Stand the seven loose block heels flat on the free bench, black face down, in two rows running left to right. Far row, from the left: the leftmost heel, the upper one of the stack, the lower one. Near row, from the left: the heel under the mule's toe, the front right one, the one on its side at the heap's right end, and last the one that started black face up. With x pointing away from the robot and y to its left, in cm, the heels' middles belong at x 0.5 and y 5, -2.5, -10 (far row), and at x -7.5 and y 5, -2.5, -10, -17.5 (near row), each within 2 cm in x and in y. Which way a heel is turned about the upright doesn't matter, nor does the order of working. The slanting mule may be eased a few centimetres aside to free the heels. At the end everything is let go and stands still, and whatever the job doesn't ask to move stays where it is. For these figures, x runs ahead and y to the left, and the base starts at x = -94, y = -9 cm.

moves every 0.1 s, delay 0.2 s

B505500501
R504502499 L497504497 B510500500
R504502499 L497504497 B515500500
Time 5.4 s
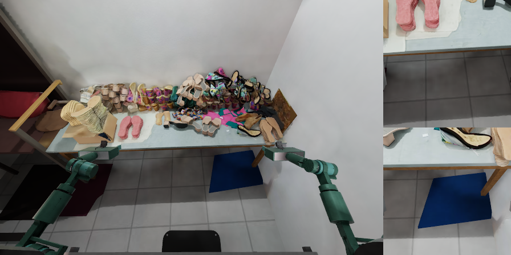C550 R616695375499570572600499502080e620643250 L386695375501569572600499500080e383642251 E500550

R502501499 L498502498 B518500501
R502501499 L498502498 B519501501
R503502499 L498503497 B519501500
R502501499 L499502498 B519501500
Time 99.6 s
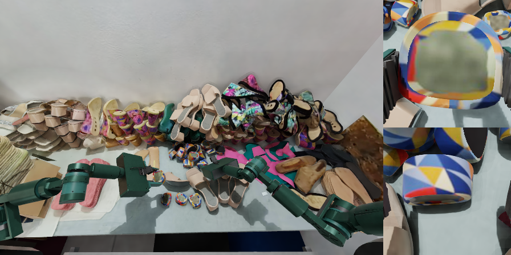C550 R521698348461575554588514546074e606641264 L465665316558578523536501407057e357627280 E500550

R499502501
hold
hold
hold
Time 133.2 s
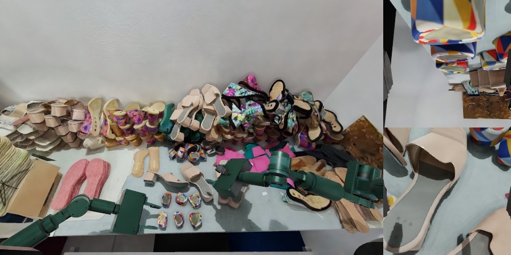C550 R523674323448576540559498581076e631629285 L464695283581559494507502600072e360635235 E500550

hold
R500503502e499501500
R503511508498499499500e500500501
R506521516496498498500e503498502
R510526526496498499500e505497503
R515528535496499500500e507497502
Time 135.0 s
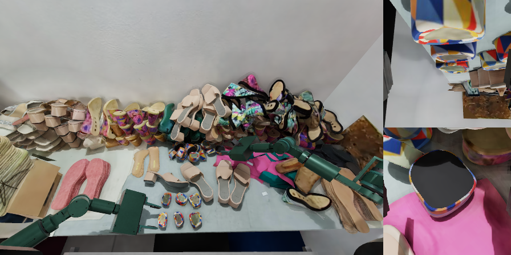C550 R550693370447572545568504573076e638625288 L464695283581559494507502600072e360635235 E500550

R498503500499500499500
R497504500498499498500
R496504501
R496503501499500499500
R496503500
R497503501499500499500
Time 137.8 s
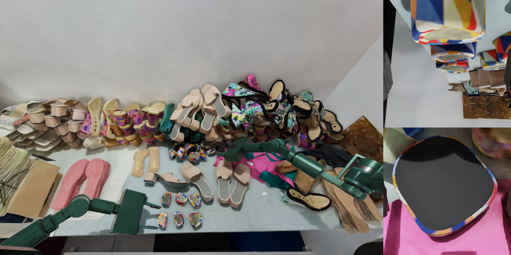C550 R545703373449575542568505573076e629626291 L464695283581559494507502600072e360635235 E500550

R498502500
R500501500500500500495
R500501500500500500495
R500501500500500500490
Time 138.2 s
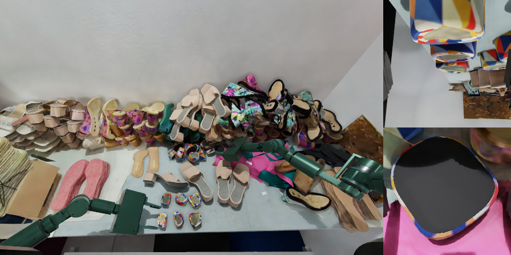C550 R544704374449575542568505574075e627626291 L464695283581559494507502600072e360635235 E500550

R500501500500500500490
R500501499500500500490
R500501500500500500490
R500501500500500500490
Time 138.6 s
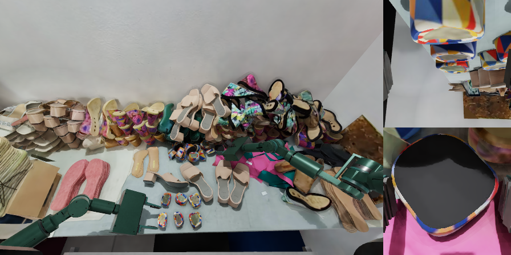C550 R544704374449575543568504574064e627626291 L464695283581559494507502600072e360635235 E500550

R500500500500500500495
R500500500500500500495
R503499500500500500495
R507497499500500500505
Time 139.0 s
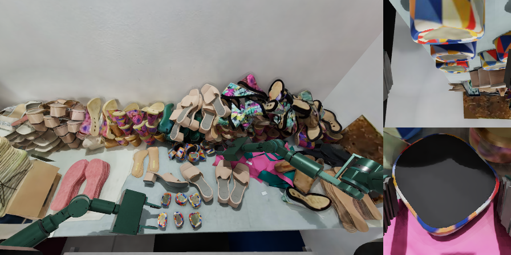C550 R544704374449575542568504574063e627626291 L464695283581559494507502600072e360635235 E500550

R507495498
R506493498
R504489498
R502488497
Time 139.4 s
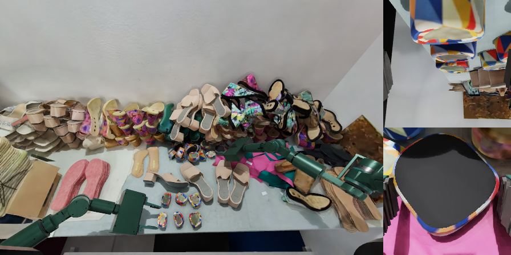C550 R545702373448575542568506574063e629626291 L464695283581559494507502600072e360635235 E500550

R502487497
R503487497
R503486497
R502489498
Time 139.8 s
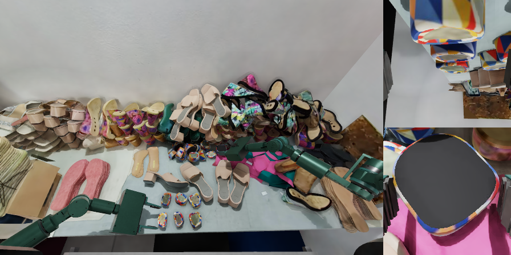C550 R546698371449575541567506574063e633625290 L464695283581559494507502600072e360635235 E500550

R501495500
hold
hold
hold
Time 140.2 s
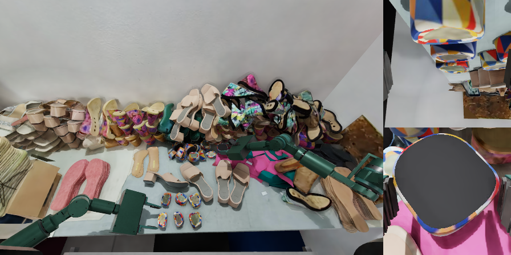C550 R547694370449575541567505574063e635625290 L464695283581559494507502600072e360635235 E500550

R494498492496503505500e500504495
R481492471484510516500e499513481
R470483450472517528500e497521465
R468470443465521534500e497524454
R476462446464520534500e497522450
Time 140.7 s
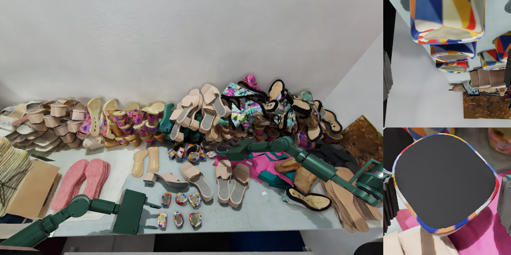C550 R543691362441572536572528563063e635627284 L464695283581559494507502600072e360635235 E500550

R486461457470516530500e498517454
R495474474482509518500e500509471
R499490490493503507500e500503488
hold
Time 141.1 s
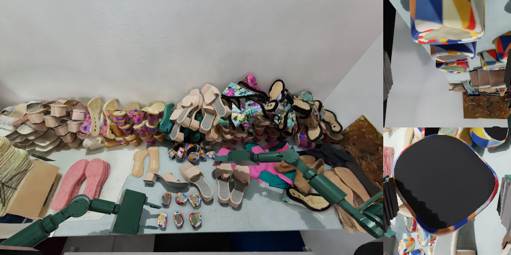C550 R534677341419553524558579519063e634635267 L464695283581559494507502600072e360635235 E500550

hold
hold
hold
R496501497496502503500e495503495
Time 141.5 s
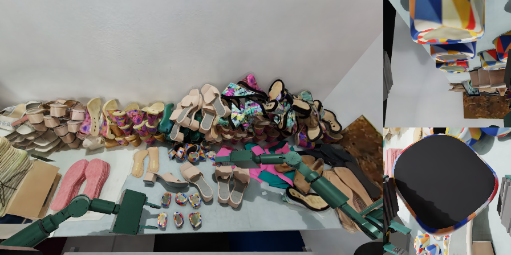C550 R533675340417551523555582515063e633637263 L464695283581559494507502600072e360635235 E500550

R484501487485506512500e481509485
R471499477471511523500e465515472
R463493472460515532500e450516461
R463487472454518539500e440513454
R471483479452520543500e436506451
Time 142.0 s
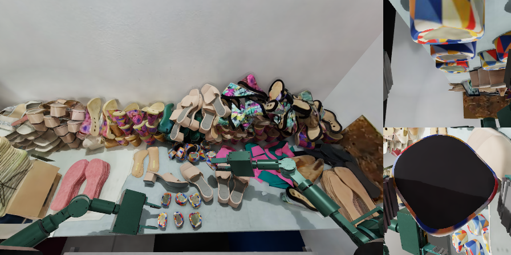C550 R525674334409536520533593483063e623640256 L464695283581559494507502600072e360635235 E500550

R481483486455521544500e435498454
R493488492462521540500e442493460
R502494496471518532500e455490469
R503500497483510518500e474493483
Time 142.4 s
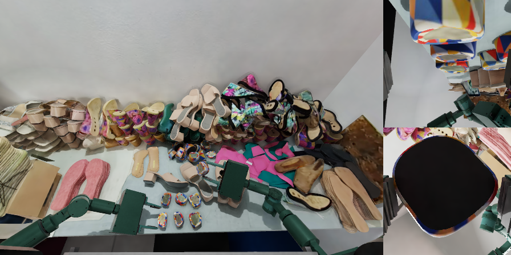C550 R515668326408493538466559427063e598642237 L464695283581559494507502600072e360635235 E500550

R501500499494504506500e490497493
hold
hold
hold
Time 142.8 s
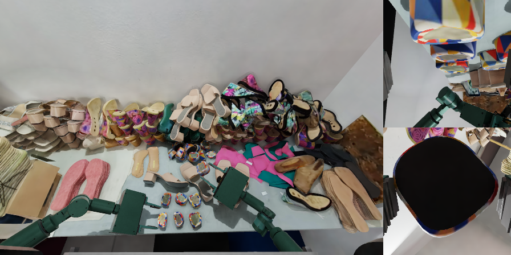C550 R515666325417482552445532423063e587640230 L464695283581559494507502600072e360635235 E500550

hold
L504497506503502499500e500501507
L516487520514508497500e499502524
L529475537527515495500e498502544
L537465547536520494500e498499562
L538460548541523494500e498493570
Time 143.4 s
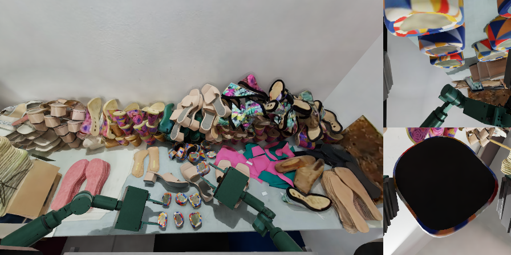C550 R515667325417482552445531423063e587640230 L468692289581558495515486598072e359635242 E500550

L535459545543524494500e498486573
L529462540540522495500e498480568
L520469533535518497500e497477557
L512477524527514498500e497479543
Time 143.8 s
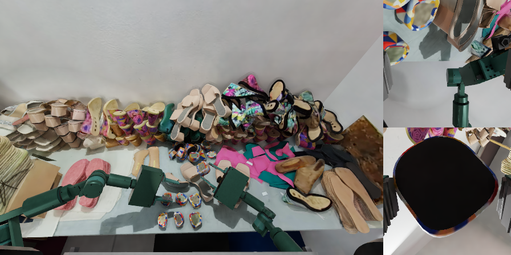C550 R515667325417482552445531423063e587640230 L484675307586551500540433562072e359632269 E500550

L506485517517508499500e498486526
L502495507506503500500e499495510
hold
hold
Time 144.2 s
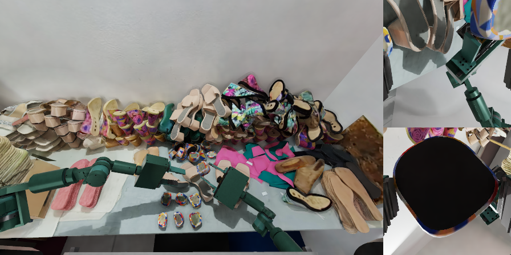C550 R515667325417482552445531423063e587640230 L489666316588548502546416528072e358624286 E500550

hold
hold
L510497507512506501500e507498510
L532489520540519503500e524488536
L546481528559529504500e535477553
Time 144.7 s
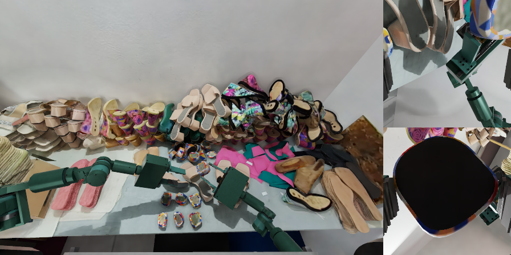C550 R515667325417482552445531423063e587640230 L489666316587549502547415524072e359623289 E500550

L538480524550525503500e530477544
L516489511521510501500e513489519
L504497503504502500500
hold
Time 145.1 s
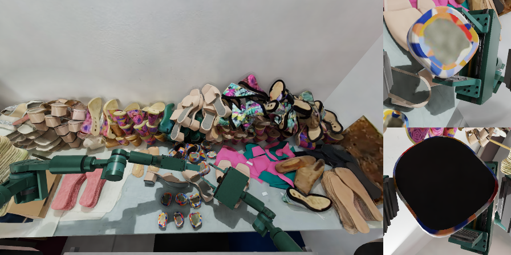C550 R515667325417482553445531423063e587640230 L504659325587549507546425453072e369617303 E500550

hold
hold
hold
L505503501502500501508
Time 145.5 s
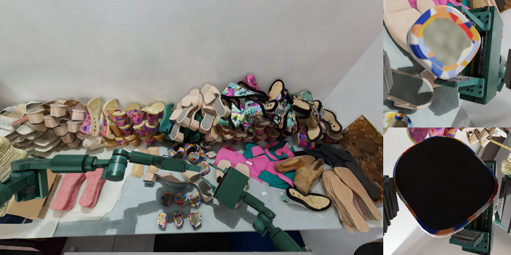C550 R515667325417482552445531423063e587640230 L504660324587550506546426451072e371616304 E500550

L510506502504500503508
L512506503505500503500
L509506501504500502500
Re510502501 L509506501
Re512502501 L511507501
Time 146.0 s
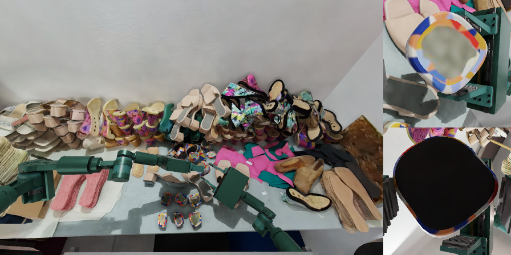C550 R515667325417482552445531423063e587640230 L508662325585552509548430447079e375618304 E500550

L512507501
L512507501
L510506501
L506504500
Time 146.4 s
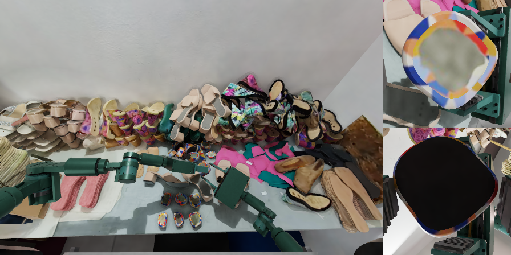C550 R516667325417482553445531423063e590640230 L512665326585552510549431447079e379620303 E500550

L504502500
Re509502501 L502501500500500500495
Re508502501 L500500499500500500495
L500500500500500500490
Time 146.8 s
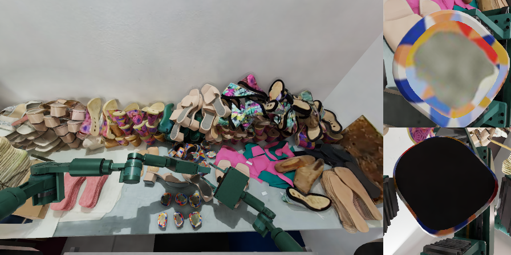C550 R515667325417482553444531423063e590640230 L515667326585552510549431447078e382620303 E500550

L500500500500500500490
L500500500500500500490
L500500500500500500490
L500500500500500500490
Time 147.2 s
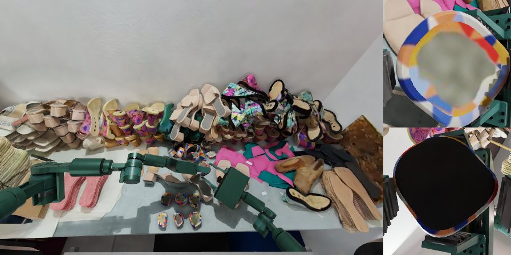C550 R516667325417482553445531423063e592641230 L515667327584553510549431447067e382620303 E500550

L500500500500500500495
L500500500500500500495
R500500500500500501517 L500500500500500500495
R500500500500500500517 L500500500500500500505
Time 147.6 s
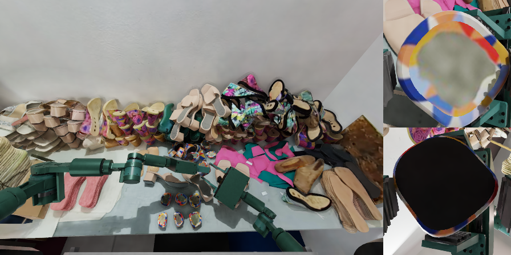C550 R516667325417482553444531423063e592641230 L514667327584553510549431447067e382620303 E500550

R500500500500500500510
hold
hold
hold
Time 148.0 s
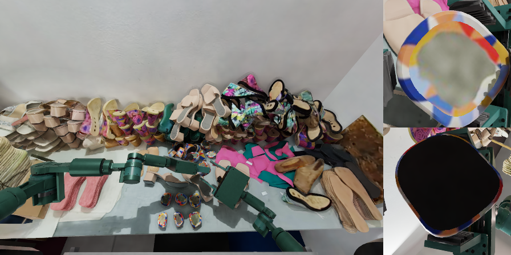C550 R516667325417482553444531423080e592641230 L515667326584553510549431447067e382620303 E500550

R504501497
R508502495
R508502495
R508502495
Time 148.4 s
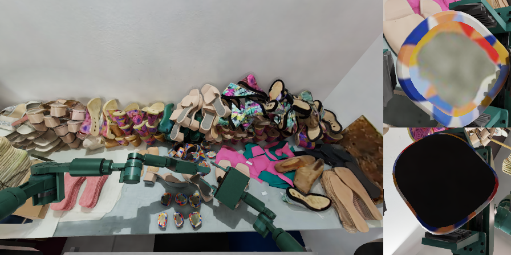C550 R516667324417482553444531423080e592641229 L515667326584553510549431447067e382620303 E500550

R507502495
R506502496
R506501497e511501498
R505499498e511501497 L501500500
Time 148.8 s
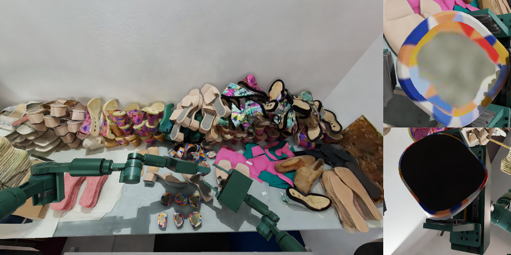C550 R519667322417482553444531423080e594641228 L515667326584553510549431447067e382620303 E500550

R503497498 L500499500
R502497498 L500498500
R502497499
R502497499 L500499500
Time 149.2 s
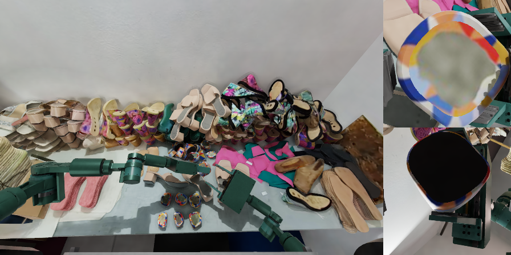C550 R521667321417482553444532423080e597641226 L515667326585552510549431447067e382620303 E500550

R502497499 L500499500
R502497499 L500499500
R502498498 L500498500
R501498498 L500498500
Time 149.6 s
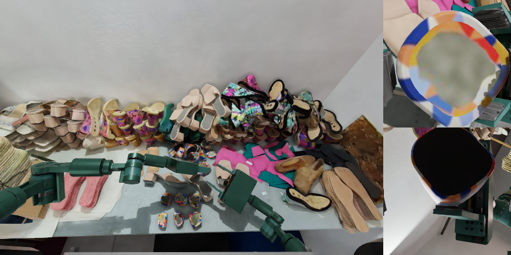C550 R522665321417481553444531423080e598640225 L515666326585552510549431447067e382620303 E500550

R501497499
R502497499 L500499500
R502498499 L500498500
R502498499
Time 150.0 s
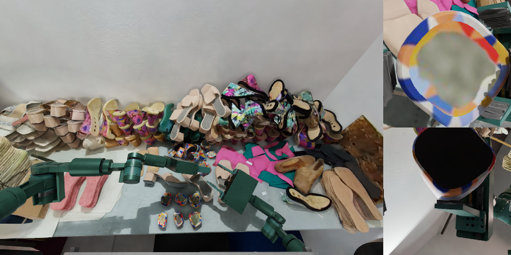C550 R523664321417481553444531423080e599640224 L515666326585552510549431447067e382620303 E500550

R502497499 L500499500
R501498499
Re506500500
Re505501501
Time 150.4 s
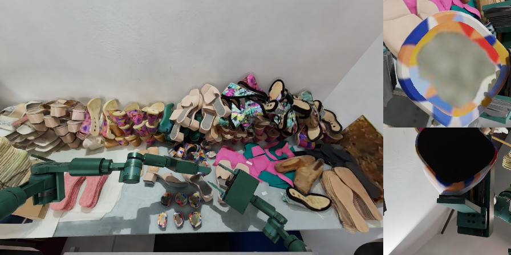C550 R524663320417481553444531423080e600640223 L515665326585552510549431447067e382620303 E500550

hold
hold
hold
R517501502499505500500e504498492
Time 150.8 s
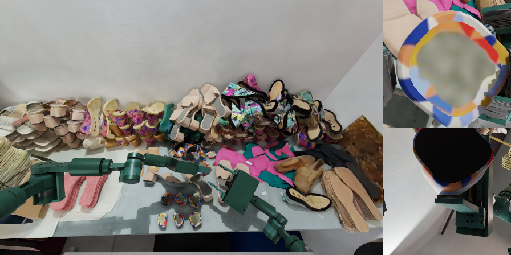C550 R524663320417482553444531423080e601640222 L515665326585552510549431447067e382620303 E500550

R555501504499515501500e510493474
R584501502500522500500e514488462
R571501497500518499500e511488468
R530501497500508500500e504495486
R505501499
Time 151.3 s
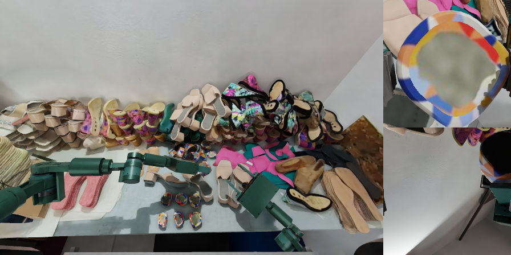C550 R547663321431482570428530437080e604637213 L515665326585552510549431447067e382620303 E500550

hold
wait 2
L504501494500501501500e504499502
L515506479500506503500e516497506
L527513460501512506500e531493511
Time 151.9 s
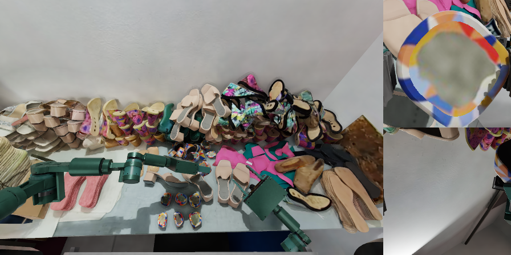C550 R552663320434482573426531440080e606636209 L515665326585553510549431447067e384620304 E500550

L534519443502516510500e544488515
L532525434505520513500e554482516
L525530432508522516500e561477514
L513534440512522518500e563472510
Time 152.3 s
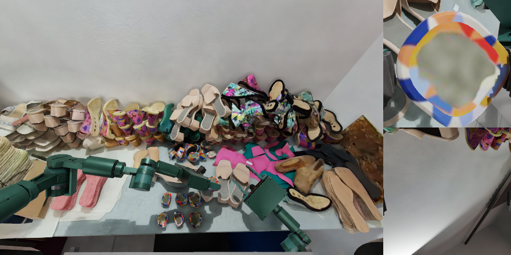C550 R552663320434482573426531440080e606636209 L526672306578562496545438436067e397616308 E500550

L502535453515522518500e562468506
L492535470517520518500e558467501
L486531486518517517500e552469496
L485524498516514515500e542473494
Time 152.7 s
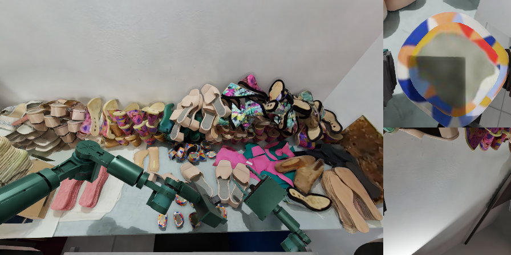C550 R552663320434482573426531440080e606636209 L529687283556582487534463413067e422604311 E500550

L487517506513510511500e531480493
L493508506508505506500e517488496
L498502502503502502500e507496498
hold
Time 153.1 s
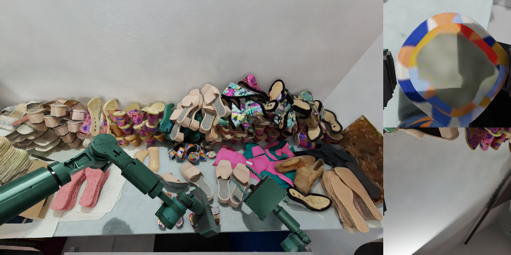C550 R552663320434482573426531440080e606636209 L523697282537593498522489403067e438594310 E500550

hold
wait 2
L500506500499497500500
L500512500498495500500
L500515499498494500500
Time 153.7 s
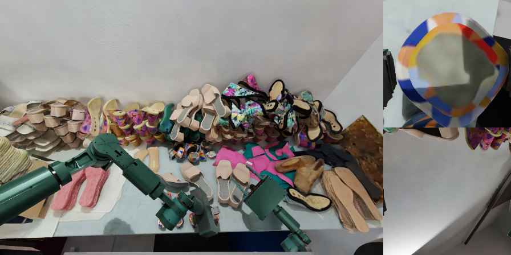C550 R552663320434482573426531440080e606636209 L523698283536593499522490403067e439594309 E500550

L500515499498494499500e493521491
L500514499498495499500e491521491
L499512498498496500500
L500508499
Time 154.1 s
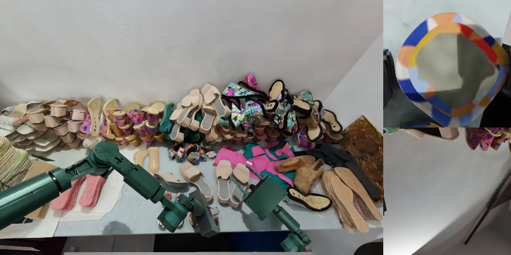C550 R552663320434482573426531440080e606636209 L523703283537593499530487406067e438599306 E500550

L500506500
L500503499500500500514
L500501499500500500512e497506497
L500501500500500500506e497505498
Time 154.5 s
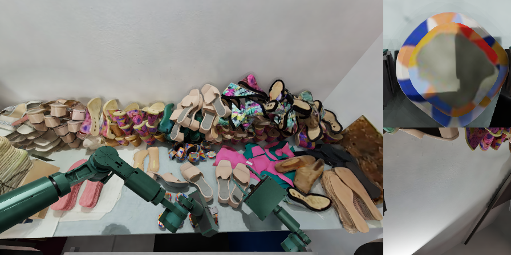C550 R552663320434482573426531440080e606636209 L523706283537593500533486407069e437603304 E500550

hold
hold
hold
L499494500
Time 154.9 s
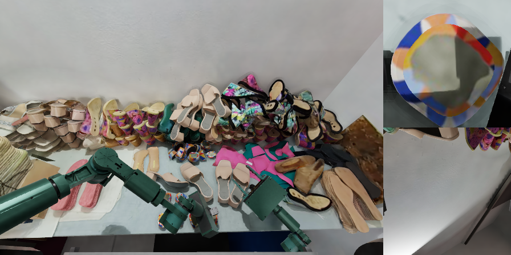C550 R552663320434482573426531440080e606636209 L523706282537593499533486407079e436604304 E500550

L498488500
L498487500
L498486501
L498486501
L498487501e493501504
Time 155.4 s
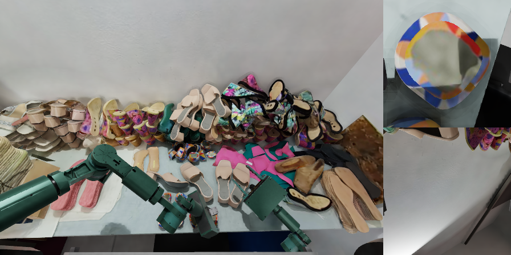C550 R552663320434482573426531440080e606636209 L522702282536593499533486407079e435602306 E500550

L498487501e493502503
L499491501
L500496501
hold
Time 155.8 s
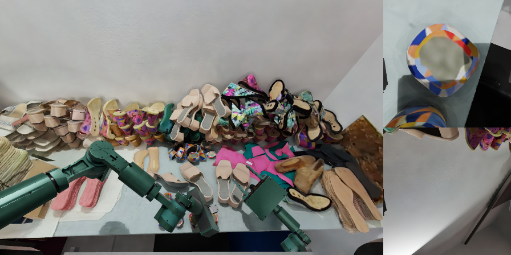C550 R552663320434482573426531440080e606636209 L522696282537593499533486407079e433601308 E500550

hold
hold
L494499500499500501500e494502502
L480492499497502502500e478507508
L462482500495504502500e457512514
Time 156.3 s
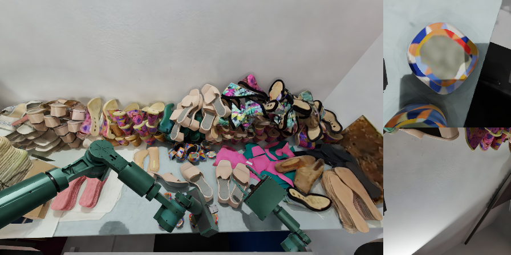C550 R552663320434482573426531440080e606636209 L521696282537593499533486406079e431601309 E500550

L448472504494506501500e439514516
L438462512495508500500e427514513
L431456519498509499500e421512507
L428454523502509498500e420508500
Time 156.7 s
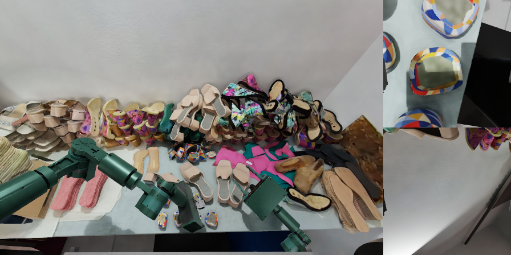C550 R552663320434482573426531440080e606636210 L504685284535593490525481405079e413605314 E500550

L433459523505509498500e430504494
L443468519506507499500e444501492
L464481512504504499500e466499494
L486494504e486500497
